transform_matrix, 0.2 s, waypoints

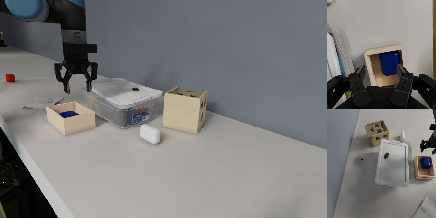R 392 -21 151, 0 0 -100, -99 15 0, 61. Camera 72 -748 348, 68 66 -32, 71 -70 6
matrix: -0.152 -0.988 0.001 0.392 -0.988 0.152 -0.002 -0.021 0.001 -0.001 -1.000 0.151; gripper: 0.061

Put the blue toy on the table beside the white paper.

matrix: 0.021 -1.000 -0.001 0.372 -1.000 -0.021 -0.002 0.010 0.002 0.001 -1.000 0.124; gripper: 0.058
